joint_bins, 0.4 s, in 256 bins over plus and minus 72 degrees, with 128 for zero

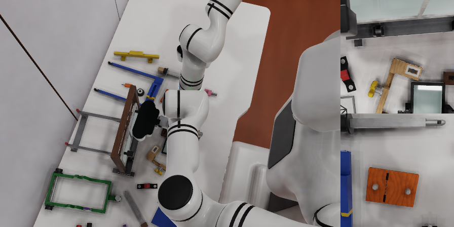R joints 59 91 22 80 76 -50 -25, 288 -85 19, 0 21 -98, -100 0 0, 6. L joints -75 -115 -33 -59 -68 72 106, 281 0 16, 0 0 -100, 0 -100 0, 53. Camera 227 260 949, 11 -36 -93, -96 -29 0

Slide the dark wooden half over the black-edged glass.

128 128 128 128 128 128 128 0 125 129 132 128 123 125 127 51
